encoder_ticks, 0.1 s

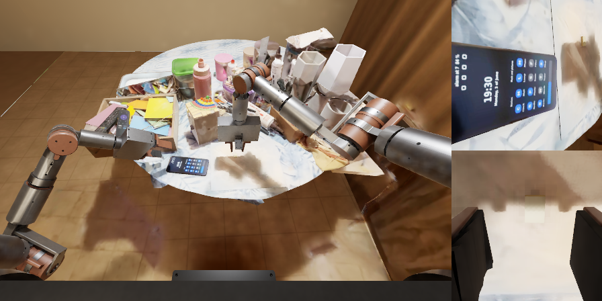R joints -27 96 50 -44 34 100 -137, 627 -49 60, 0 -1 -100, -3 100 -1, 35. L joints -96 -76 101 -122 -47 77 -43, 590 227 92, 29 -74 -61, -7 -65 76, 72. Torso joints 490. Base. Head 0 54. Camera 153 0 662, 61 -1 -80, 0 -100 1
1745,3137,2616,1543,2440,3181,486,35,957,1183,3201,658,1509,2930,1561,72,490,0,0,2048,2048,2666

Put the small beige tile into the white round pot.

1738,3141,2617,1556,2432,3159,482,33,957,1183,3201,658,1509,2930,1560,72,490,0,0,2048,2048,2665
